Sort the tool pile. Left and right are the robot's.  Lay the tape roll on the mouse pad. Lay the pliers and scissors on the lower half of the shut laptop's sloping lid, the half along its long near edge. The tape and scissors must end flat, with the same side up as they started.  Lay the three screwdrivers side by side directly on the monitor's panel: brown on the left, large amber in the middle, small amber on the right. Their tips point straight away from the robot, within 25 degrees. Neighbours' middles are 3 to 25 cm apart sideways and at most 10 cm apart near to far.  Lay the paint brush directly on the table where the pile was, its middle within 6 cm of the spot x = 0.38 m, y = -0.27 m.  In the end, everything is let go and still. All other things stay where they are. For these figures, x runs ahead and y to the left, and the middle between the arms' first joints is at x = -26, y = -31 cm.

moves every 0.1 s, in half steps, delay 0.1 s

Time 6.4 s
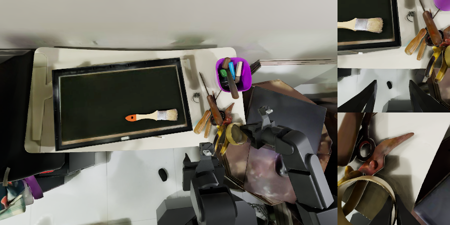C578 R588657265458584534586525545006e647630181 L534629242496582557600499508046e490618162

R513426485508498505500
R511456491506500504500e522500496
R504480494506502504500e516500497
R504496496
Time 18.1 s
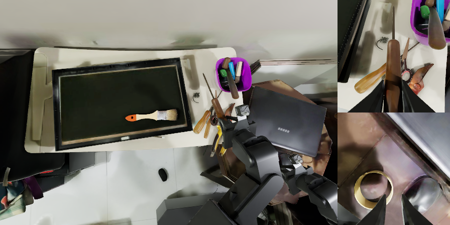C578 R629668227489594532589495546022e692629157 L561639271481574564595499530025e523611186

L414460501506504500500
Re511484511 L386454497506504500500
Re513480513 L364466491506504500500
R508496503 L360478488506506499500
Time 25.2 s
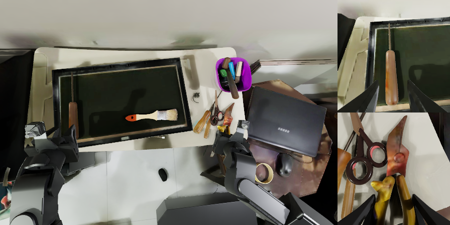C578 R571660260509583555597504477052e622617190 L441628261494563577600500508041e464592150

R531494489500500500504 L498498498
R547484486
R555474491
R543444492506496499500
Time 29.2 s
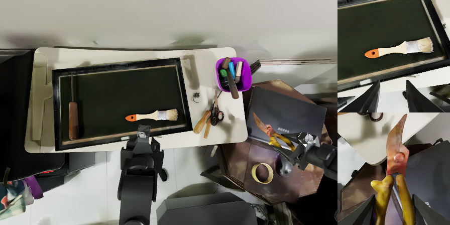C578 R617646253457581540560493580052e695599183 L501628254504579562600501492037e473607152

R584542549499464492500 L667494496492520501500
R566544546499468494500 L669484498494520500494
R560542545497476494500 L665482498496518500494
R533560533496488498500 L659504497492520499495
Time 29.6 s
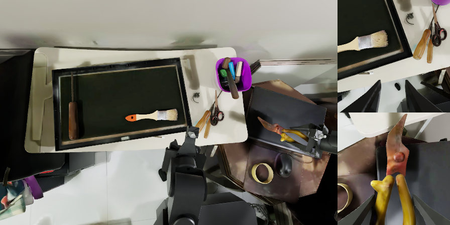C578 R632652259451583527532489594052e695591186 L528630251508584554599501484033e483611162

R512576525 L656520501490520501500e572492570
R505580510496504500500e463538511 L611554517490514501500e558492555
R504574500494506500500e469538505 L568582530492514503500
R494558496494506505500 L524584528492504503500
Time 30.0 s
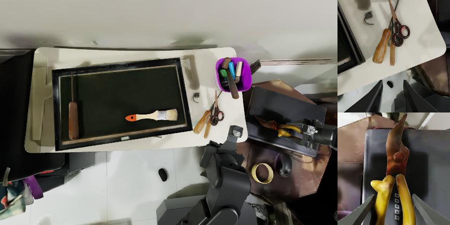C578 R636663263452584525527487595052e689591191 L553635251515586548596499472030e494611172

R492540499496504504500 L514572519492500503500
R494532501 L517540507
R494534500 L520518502
R492528495 L518506500e505492510
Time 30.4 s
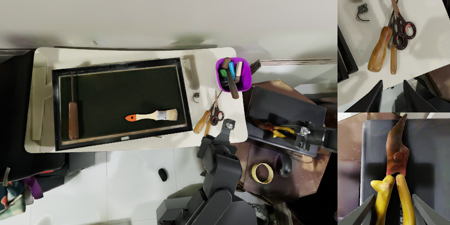C578 R635669263450583525529489595052e687595191 L553645255513588545596500472030e498613173

R492522495 L518506500e505492510
R492514495 L512502503
R492514495 L507494509
R490516495 L507494509
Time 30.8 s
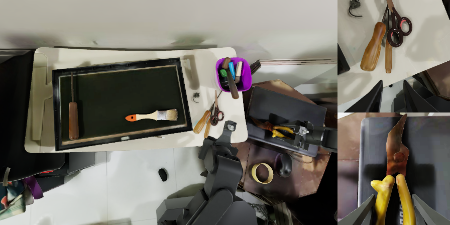C578 R636670263451583525529489595052e686595191 L555647254514589544596499471030e498613174

R492514495 L507494507
R492514495 L507494507
R492514495 L507494507
R492516495 L507494507
R492516495 L507494507
R492510495 L505494506
R494508496 L504498504
R494508496 L506500502
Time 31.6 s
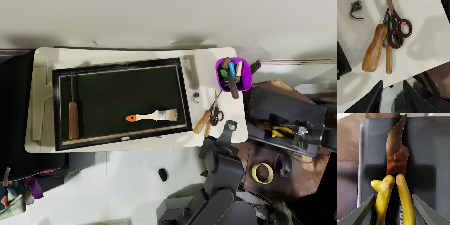C578 R635671264451583525529489595052e686595191 L555647254514589544596499471030e498612174

R494508496 L506502502
R494508496 L506500502
R494508496 L506500500
R494508496 L508498501
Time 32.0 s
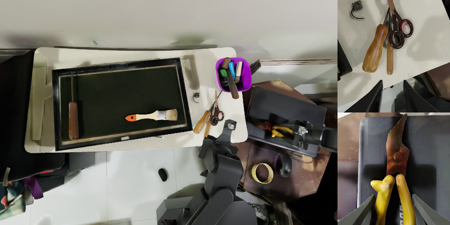C578 R635671264451583525529489595052e685595191 L554647254514589544596500471030e498612174

R494508498 L508498501
R496504500 L508498501
L508498501
L508498501
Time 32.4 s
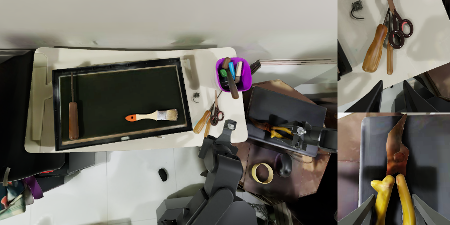C578 R635672263450583524529490595052e685596191 L554647254514589544596500471030e498612174

L508498501
L506500500
L504500500
hold
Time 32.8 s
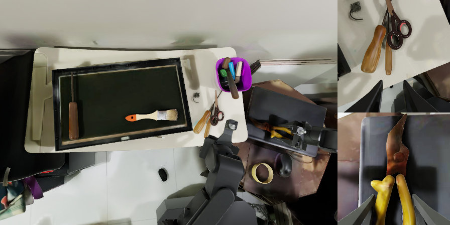C578 R635672263450583524529490595052e685596191 L555647254514589544596499471030e498612174

hold
R500500500500500500518 L499520512
R500500500500500500518 L498540524
R500500500500500500513 L496552524
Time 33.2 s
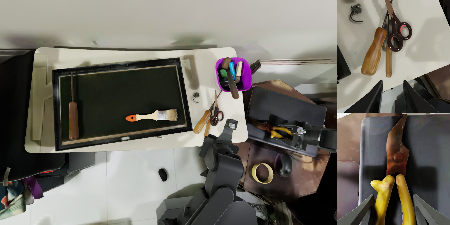C578 R635672263450583524529490595061e685596192 L555648256514588546596500471030e499612175

L494552520
R500480500 L495542512
R500458500 L496538506
R500426500 L500534502
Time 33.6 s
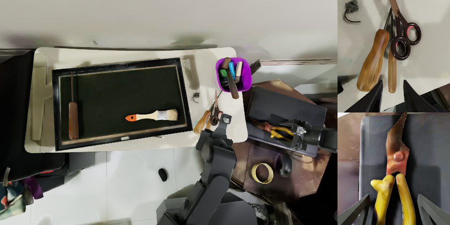C578 R635672263451584523530491595068e686595191 L555655261513588546596501471030e502613176

R498400502 L502536500
R507402509508498503500 L502530498
R505420508508498503500 L500528494
R498456500 L501520492
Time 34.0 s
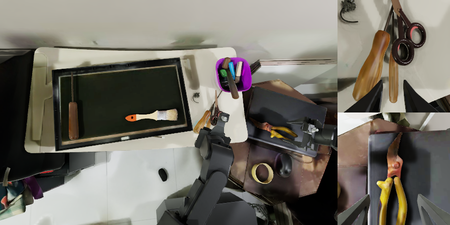C578 R634659263451584523530492595068e690592190 L555659262513588546596501471030e503613177

R500476500 L501518490
R506484502 L503516490496500498494
R506484502 L503516490496500498494
R506484502 L503516490498500498488
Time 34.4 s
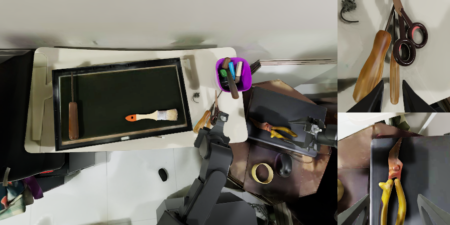C578 R633656262451584523530491595068e691591190 L554659263513588546596501471025e503613177

R506484502 L503516490498500498488
R506484502 L503516488496500500490
R506484502 L501514490496500500493
R506484502 L503514490498500498495
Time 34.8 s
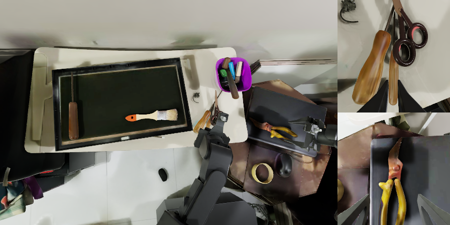C578 R633656262451584523530491595068e691591190 L555659263513587547596501471013e503614176

R506486502 L503514490498500498495
R504490502 L498506476496500500504
R500496500 L493498461
L485498437
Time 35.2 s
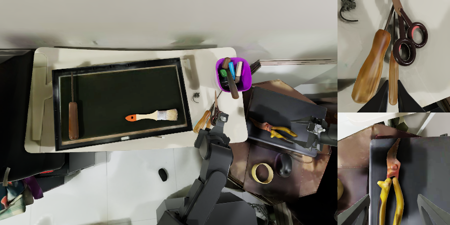C578 R634655263451583524530490595068e692590189 L555659261514588546596500471013e503614175

L468500423
L457494418
L462484421
L472446448
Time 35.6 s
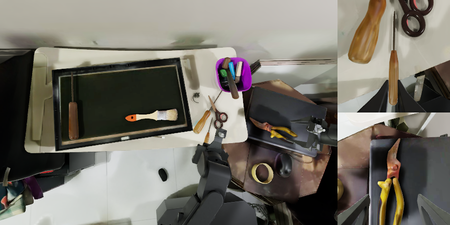C578 R634655263450583524530490595068e692590189 L552659248514589544596500471013e495617168

L474414472
L479412492506500499500
L480420502508500499500
L482460499
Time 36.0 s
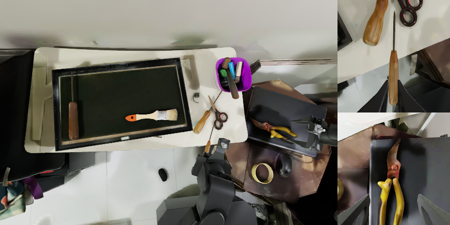C578 R634655263450583524529490595068e692590189 L549647242514589544595500470013e489615165

L484484499
L484494499
L486494499
L484494499
L484494499
L484494499
L484494499
L484494499
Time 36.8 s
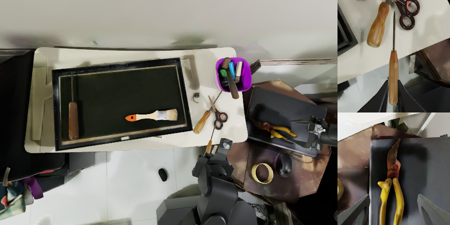C578 R634654263450583524530490595068e692590189 L549644242514588544595500470013e488613165

L488496499
L496498500
hold
hold
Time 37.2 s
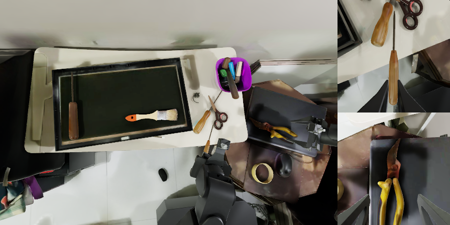C578 R634654263450583524530490595068e692590189 L547644242514588545595500470013e487613165

hold
L486480499500496500500
L472460500500494500500
L433436514502488500500
L399426528504482500500e443434491
L368450539504480500500e437432483
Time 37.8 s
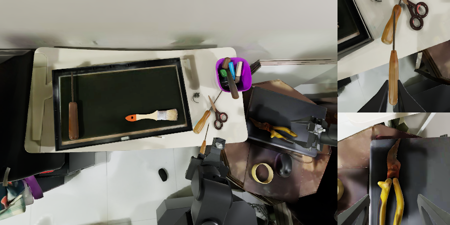C578 R634654263450583524530490595068e692590189 L540636242513589543597498475013e483609164

L350478548503480506500
R478490500498504500500 L348510545498476504500
R454480502498508502500 L350516546496476502500
R406466500500512506509 L346508547498476500500
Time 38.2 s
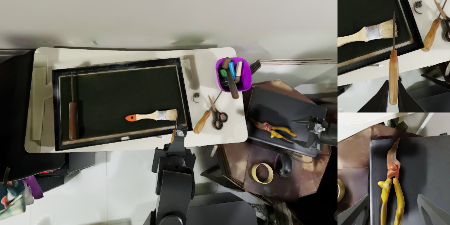C578 R633653263452584525533491594068e691591189 L515632250507588546599500485013e474599160

R374460499499516510509 L339500551500474500500
R332464490499512512511 L339504549498474502500
R316474487497512512507 L342510547496474502500
R318488489497512514510 L364522543496476500500
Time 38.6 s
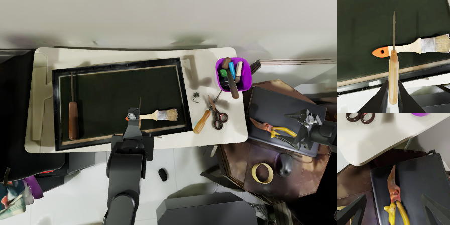C578 R615645266454582533549492587080e685594192 L488632259501588548600500497013e471593160

R328498494497514514506e389558527 L389534537496478498500
R344518497495516510509e382556520 L442556527496488498500
R351530502495518510506 L488570527496496498500
R403542510496510504500 L513562515
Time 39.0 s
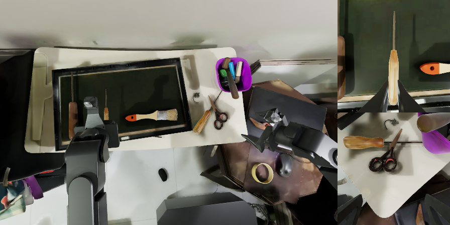C578 R583643267451578539560498580091e667603196 L468636266497587548600499509013e472589164

R449552514496504500500 L511548507
R489546513497504494500 L504538500
R507532509497504494500 L502544498
R502520500 L512534501
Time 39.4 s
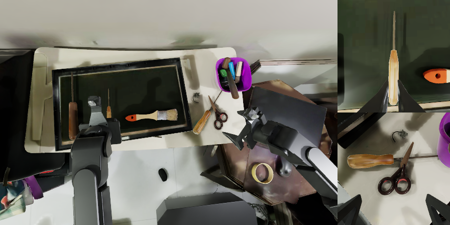C578 R573647269450577539562501578093e656605198 L468641268497587549600498509013e475590167

R500516498 L516528499
R498514498 L514522499
R500516498 L512522497
R498514498 L512522497
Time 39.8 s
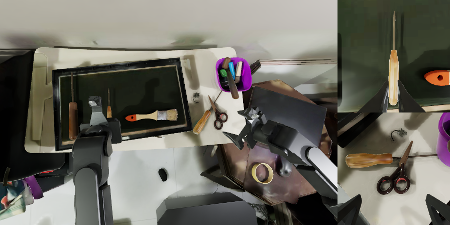C578 R573647269450577539563501578093e656605198 L468642268497587549600498509013e475591167

R498514498 L512522497
R496514498 L512520499
R496514498 L512520499
R498514498 L512518499
R500514500 L508516499
R498514498 L508516499
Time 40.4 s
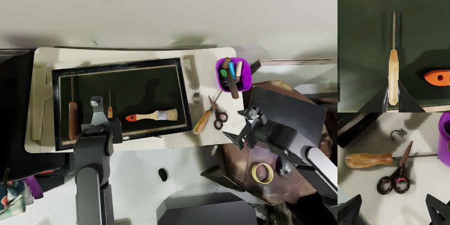C578 R573647269450577539563501578093e656605198 L469643268497588548600498509013e476591167

R498514498 L508514499
R498514498 L508514499
R496514498 L508514499
R498514498 L508514499
R502514500 L508514499
R502512500 L508512499
R502512500 L504508500
R500512500 L504506500
R500512500 L502506498
R502514500 L502506498
R502514500 L502506498
R502512500 L502506500
R500512500 L502506500
R502512500 L502506498
R498518502 L502506498498500502518
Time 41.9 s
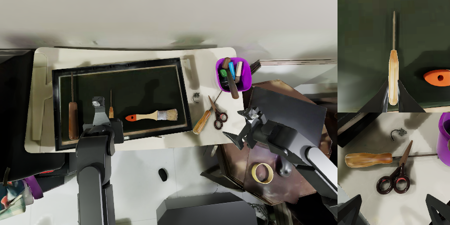C578 R573648269450577539563501578093e656605198 L469644268497588548600499508013e476591167

R494522503 L502506500498500500518
R490526505497500494500 L504506500500500500513
R486520499496498496500
R484518499
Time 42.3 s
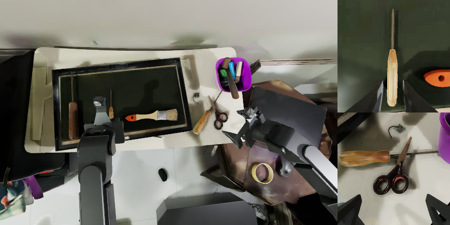C578 R573651270451578539563501578093e654605199 L469645268497588547600499508029e476592168

R488514505500498496500
R485518507
R486512505
R486512505500496498500
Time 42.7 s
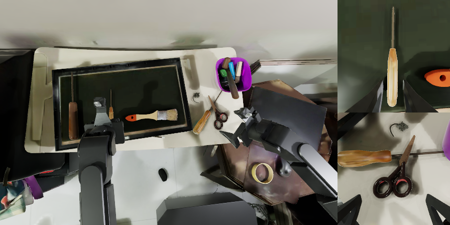C578 R572653270452579538563501578093e652605199 L469646268497588547600499509029e476592168

R486514505
R487518509
R486514503
R488514503498498496500
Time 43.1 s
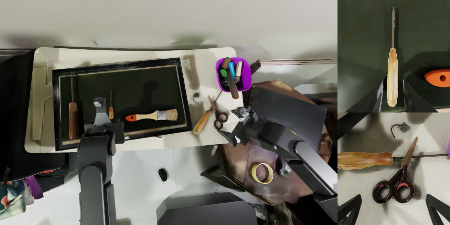C578 R570654271451579537562501579093e650604200 L469646268497588547600499509029e476592168

R488514505
R485516509
R488512503
R492514501
